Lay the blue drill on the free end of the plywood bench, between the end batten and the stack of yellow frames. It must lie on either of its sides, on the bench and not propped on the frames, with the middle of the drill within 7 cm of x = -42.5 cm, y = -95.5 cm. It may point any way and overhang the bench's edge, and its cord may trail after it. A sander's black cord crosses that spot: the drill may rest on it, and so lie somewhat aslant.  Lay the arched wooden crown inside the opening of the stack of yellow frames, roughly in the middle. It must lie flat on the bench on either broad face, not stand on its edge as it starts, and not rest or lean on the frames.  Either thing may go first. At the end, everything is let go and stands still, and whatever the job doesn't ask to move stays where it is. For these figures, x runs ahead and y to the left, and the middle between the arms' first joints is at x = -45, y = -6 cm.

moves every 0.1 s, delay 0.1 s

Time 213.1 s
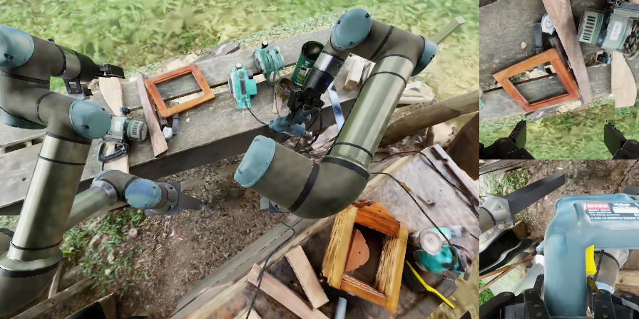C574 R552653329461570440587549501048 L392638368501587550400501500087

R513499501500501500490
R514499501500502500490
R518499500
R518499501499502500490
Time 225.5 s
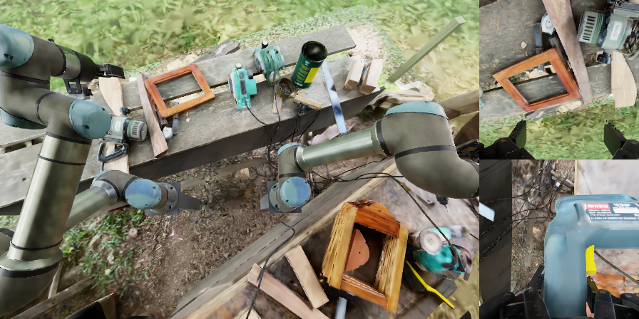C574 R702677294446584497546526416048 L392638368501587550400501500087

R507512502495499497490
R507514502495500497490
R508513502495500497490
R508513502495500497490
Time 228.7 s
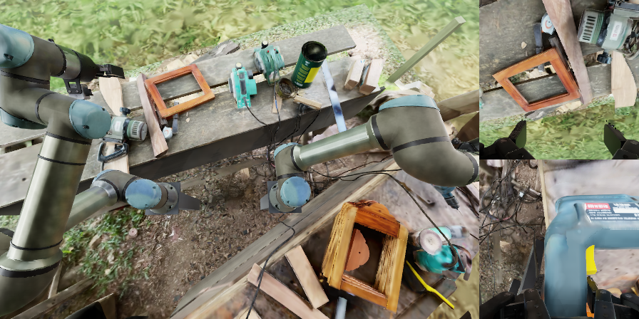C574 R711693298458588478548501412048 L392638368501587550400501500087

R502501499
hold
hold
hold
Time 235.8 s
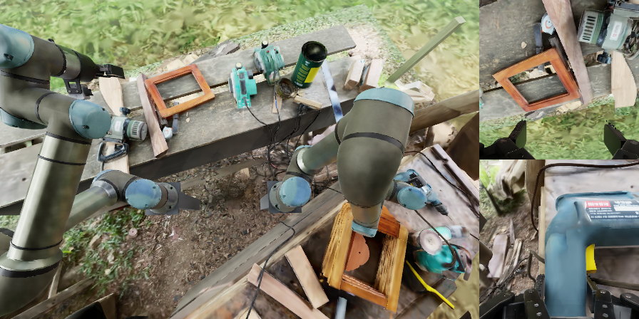C574 R684725282549583527548500412048 L392638368501587550400501500087

hold
hold
R499500501500500500520
R499500501500500500520
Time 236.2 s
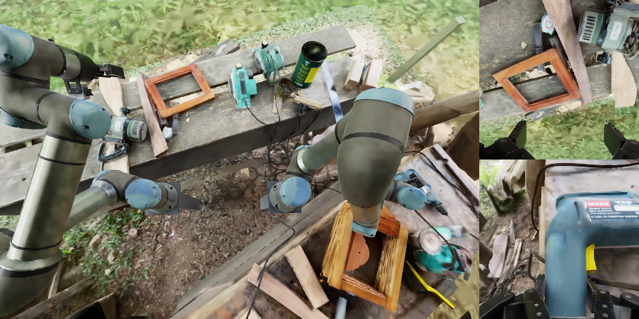C574 R684725283549583527548500413048 L392638368501587550400501500087

R500500501500500500520
R500500500500500500514
hold
hold
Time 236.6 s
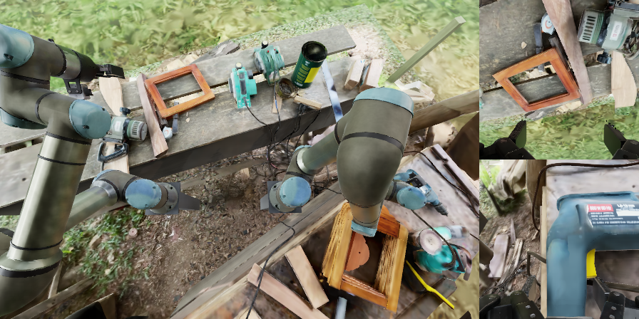C574 R683726283549583527549500413068 L392638368501587550400501500087

hold
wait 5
R500497500
R500495500
R501490500
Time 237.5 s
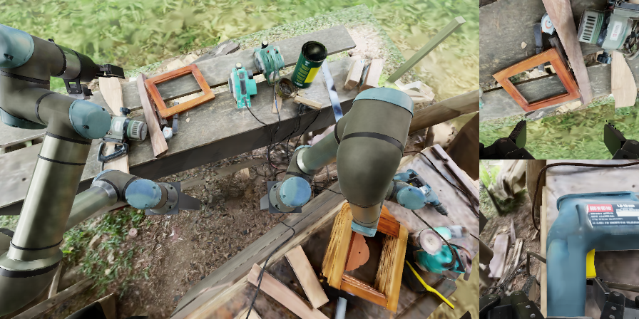C574 R683726283549583527549500413068 L392638368501587550400501500087

R501488500
R501486500
R500487500
R500486500
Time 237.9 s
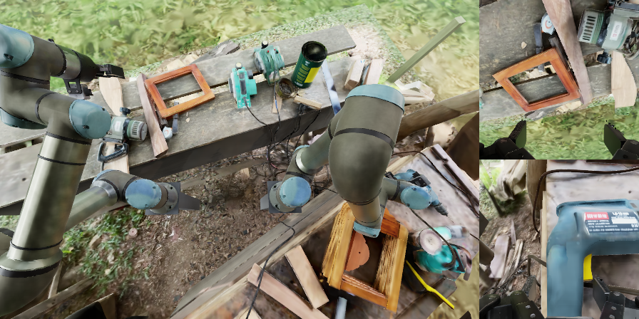C574 R683722283549583527549500413068 L392638368501587550400501500087

R500486500
R501486500
R501487500
R500486500
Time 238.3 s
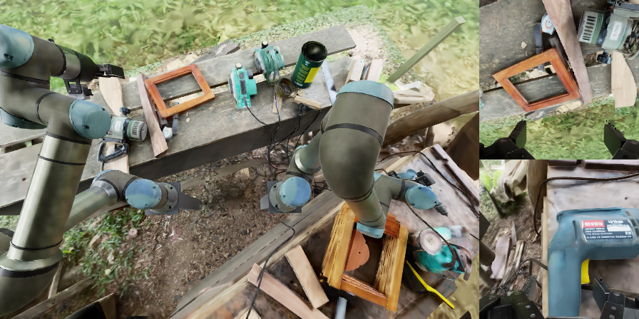C574 R683716283549583527549500413068 L392638368501587550400501500087

R500486500
R500486500
R501486500
R500486500
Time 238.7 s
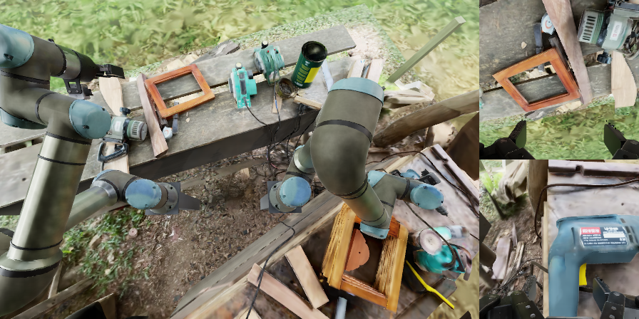C574 R683712283548583527549500413068 L392638368501587550400501500087

R500486500
R500491500
R501496500
hold
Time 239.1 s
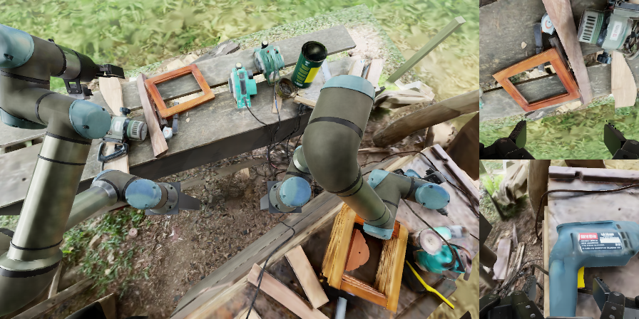C574 R683708283549583527549500413068 L392638368501587550400501500087

hold
hold
hold
hold
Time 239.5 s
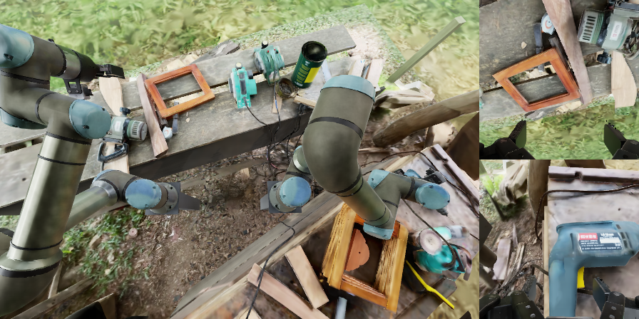C574 R683708283549583527549500413068 L392638368501587550400501500087

hold
hold
hold
hold
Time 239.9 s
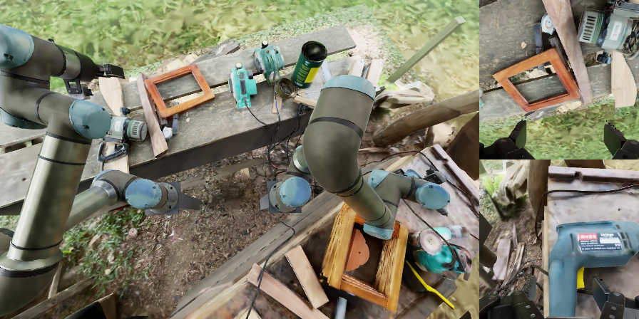C574 R684708283549583527549500413068 L392638368501587550400501500087

hold
hold
hold
hold
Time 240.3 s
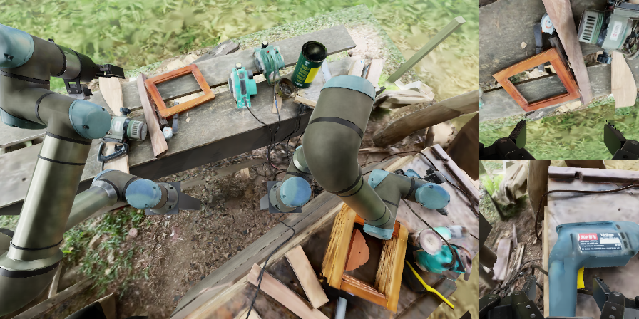C574 R684708283549583527549500413068 L392638368501587550400501500087

done
